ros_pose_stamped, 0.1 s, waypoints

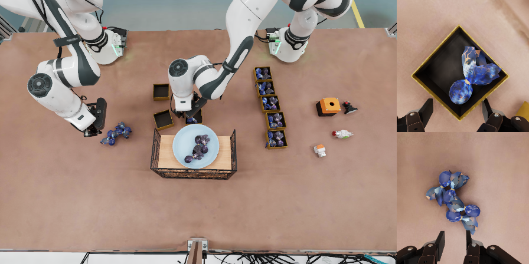R 500 -431 117, 0 0 -100, 100 7 0, 33. L 368 -44 16, -1 1 -100, 73 -68 -2, 73. Camera 825 29 934, -35 -2 -94, 0 100 -2
right_pose: {position: {x: 0.5002, y: -0.4310, z: 0.1167}, orientation: {x: -0.681, y: -0.732, z: 0.002, w: 0.001}}
right_gripper: {position: 0.0334}
left_pose: {position: {x: 0.3684, y: -0.0444, z: 0.0159}, orientation: {x: -0.918, y: -0.398, z: 0.001, w: 0.008}}
left_gripper: {position: 0.0735}

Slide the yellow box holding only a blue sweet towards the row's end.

right_pose: {position: {x: 0.5002, y: -0.4310, z: 0.1167}, orientation: {x: -0.677, y: -0.736, z: 0.002, w: 0.001}}
right_gripper: {position: 0.0329}
left_pose: {position: {x: 0.3812, y: -0.0317, z: 0.0193}, orientation: {x: -0.917, y: -0.399, z: 0.002, w: -0.001}}
left_gripper: {position: 0.0732}
